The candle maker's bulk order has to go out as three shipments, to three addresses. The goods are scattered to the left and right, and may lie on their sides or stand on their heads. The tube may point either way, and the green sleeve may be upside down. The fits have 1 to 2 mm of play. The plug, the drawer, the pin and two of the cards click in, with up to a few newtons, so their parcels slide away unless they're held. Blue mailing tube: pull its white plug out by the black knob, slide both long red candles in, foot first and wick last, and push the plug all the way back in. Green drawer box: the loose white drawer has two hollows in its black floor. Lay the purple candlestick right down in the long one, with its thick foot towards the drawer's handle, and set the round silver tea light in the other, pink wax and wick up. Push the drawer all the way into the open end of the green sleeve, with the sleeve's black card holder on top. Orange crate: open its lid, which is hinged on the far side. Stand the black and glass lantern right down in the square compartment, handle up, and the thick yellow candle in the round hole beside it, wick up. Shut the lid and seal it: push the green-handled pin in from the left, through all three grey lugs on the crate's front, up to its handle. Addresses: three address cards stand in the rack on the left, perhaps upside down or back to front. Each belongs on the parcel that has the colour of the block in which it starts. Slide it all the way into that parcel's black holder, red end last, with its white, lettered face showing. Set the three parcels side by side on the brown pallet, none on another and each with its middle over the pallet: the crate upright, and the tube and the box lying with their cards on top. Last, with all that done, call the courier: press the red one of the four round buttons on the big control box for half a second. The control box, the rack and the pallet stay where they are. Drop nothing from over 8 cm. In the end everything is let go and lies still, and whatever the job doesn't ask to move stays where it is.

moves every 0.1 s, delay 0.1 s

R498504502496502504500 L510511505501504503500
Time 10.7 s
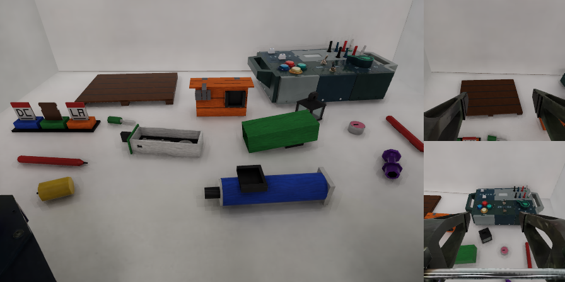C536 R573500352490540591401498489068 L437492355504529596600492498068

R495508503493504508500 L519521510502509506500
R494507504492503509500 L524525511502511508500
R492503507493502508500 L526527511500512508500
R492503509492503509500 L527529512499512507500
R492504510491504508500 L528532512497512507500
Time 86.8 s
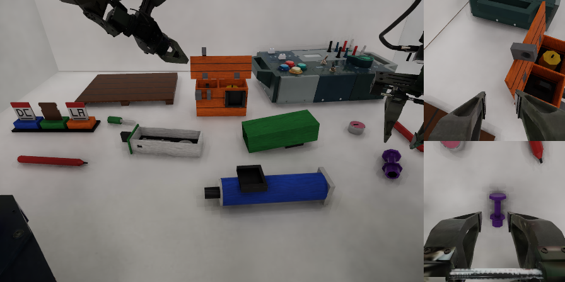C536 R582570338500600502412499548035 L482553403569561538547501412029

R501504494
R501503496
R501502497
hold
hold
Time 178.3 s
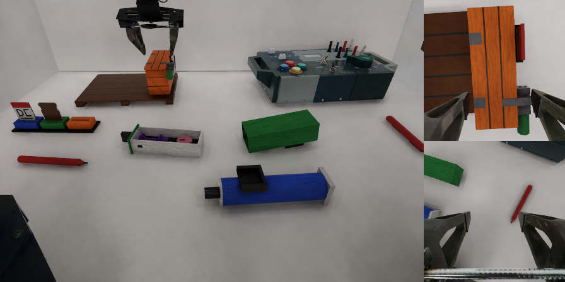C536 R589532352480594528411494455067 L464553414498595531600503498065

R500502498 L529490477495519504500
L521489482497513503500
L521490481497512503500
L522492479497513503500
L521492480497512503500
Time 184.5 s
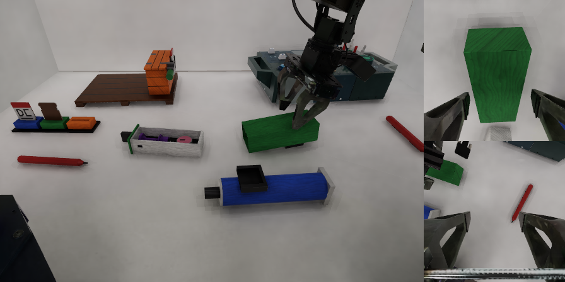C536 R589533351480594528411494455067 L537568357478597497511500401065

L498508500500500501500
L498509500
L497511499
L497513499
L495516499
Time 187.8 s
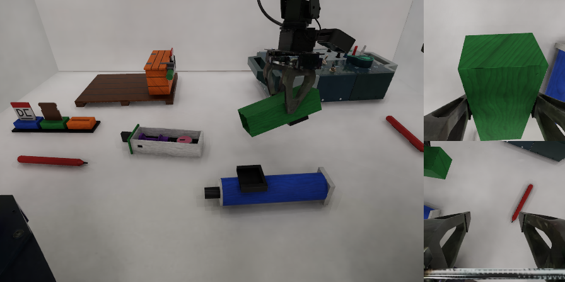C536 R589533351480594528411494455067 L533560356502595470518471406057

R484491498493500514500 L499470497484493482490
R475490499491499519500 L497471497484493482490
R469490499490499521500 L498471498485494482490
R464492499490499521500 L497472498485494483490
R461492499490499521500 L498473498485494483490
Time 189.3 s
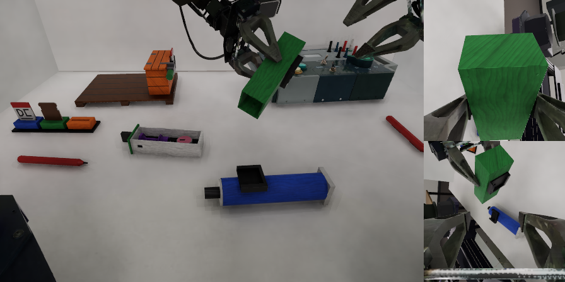C536 R551528349421561497442424471067 L526543354559545433502417445057

R464505494492498515500 L497489498488496487490
R467504494493498514500 L497491498489496489490
R471505494494498512500 L497492500490496490490
R475507494495498511500 L498493499491497491490
R477507494496498509500 L499494498492498492490
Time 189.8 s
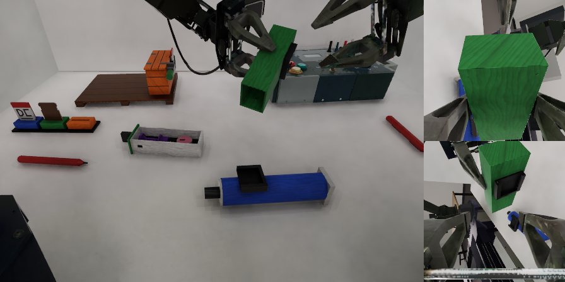C536 R537531347411544491459411479067 L524539354569525432492410458057

R480506494496499508500 L500494499494498493490
R484505494497499507500 L500495499495499494490
R486504495498499506500 L499495499496499495490
R488503495498498505500 L499495499496499495490
R492501495499498503500 L498494499492497491490
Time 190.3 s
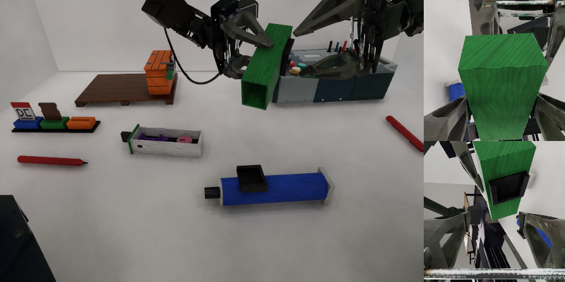C536 R532533347407536490466408482067 L524538354572517432487408463057

R495500495 L496492499487495487490
R496499496 L497493500489496489490
R497499496 L497493501488496488490
R497499496 L498492500486495485490
R497499496 L498494500490496489490
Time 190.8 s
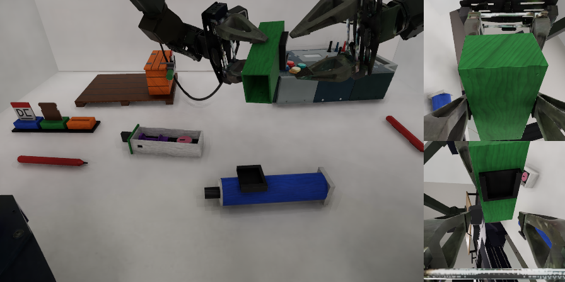C536 R530533346407535489467407482067 L522536354577493437473406478057

R498500497 L499496500495498494490
L500497500498499497490
L500498500
L499498500
L499498500
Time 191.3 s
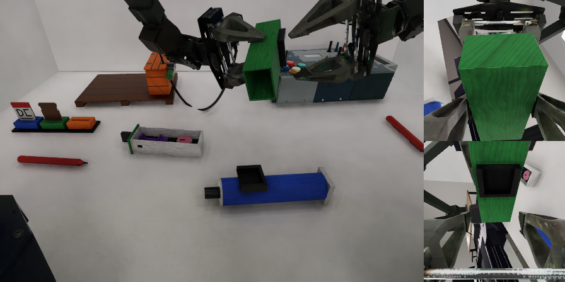C536 R530533346407534488468407482067 L522535354578487438470406482057

hold
hold
hold
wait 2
R493503500500500501500
R486505500500500502500
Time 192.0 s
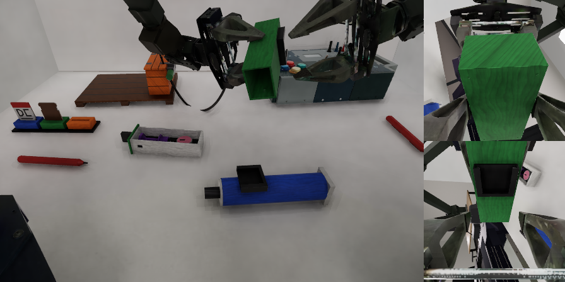C536 R530533346407534488468407482067 L522535354578486439469407482057

R482507499
R483507499
R490504499
R492504499
R492504499
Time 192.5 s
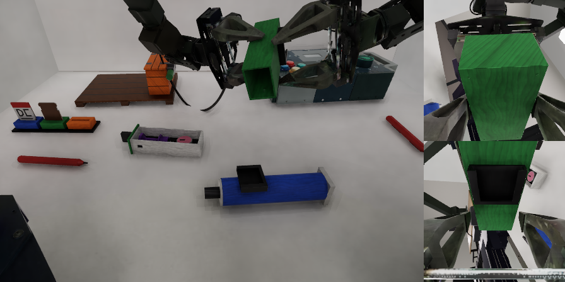C536 R523536345406533488470406482067 L522535354578486439469407482057

R490504499
R493503499
R495503499
R494503499
R493504499
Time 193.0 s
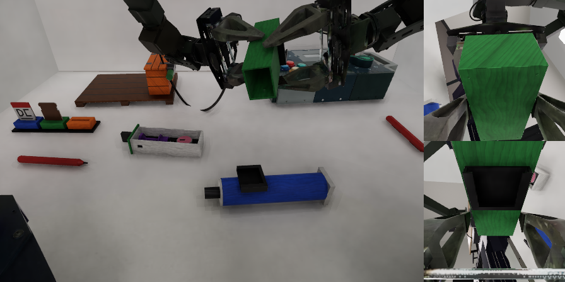C536 R520537345406533488470406482067 L522535354578486439469407482057

R493504499
R495503499
R498502499
hold
hold
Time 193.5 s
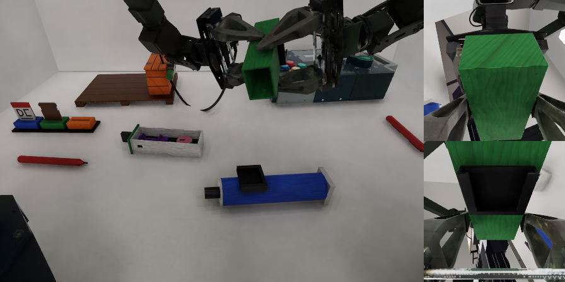C536 R518537344406533488470406482067 L522535354578486439469407482057

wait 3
R500501501500500500478
R500501500500500500478
R499500500500499501488
R499499500500499501489
R500500500500500500489
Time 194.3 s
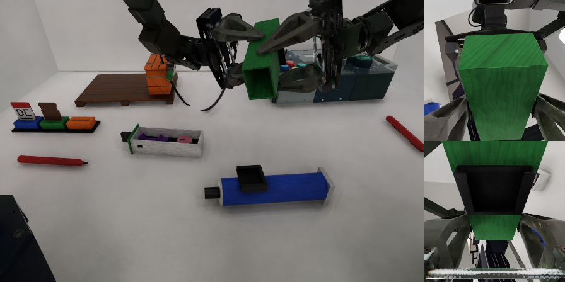C536 R518538344406533488470406482058 L522535354578486439469407482057

hold
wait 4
L501499500500500500514
L500499500500500500511
L494500504500501500508
L488503509
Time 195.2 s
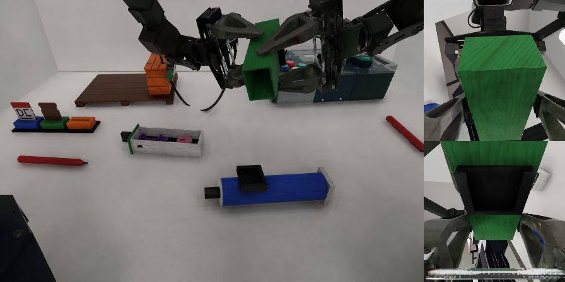C536 R518538344406533487470406482058 L522535354578486439469407482066

L477503518
L470503525
R499501501494506498490 L470503519508498500500
R498501502489511495490 L474506508516497500500
R497504501486514494490 L472507500521497501500
